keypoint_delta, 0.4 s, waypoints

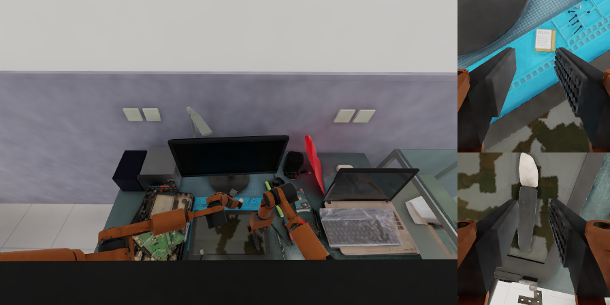R 126 910 293, 0 100 1, 96 0 26, 28. L 29 911 441, 26 88 41, 85 -1 -53, 34. Base. Camera 972, 0 77 64, 100 0 0

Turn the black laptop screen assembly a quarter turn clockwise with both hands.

R505492512495500499504500501 L485487490502502495493503498
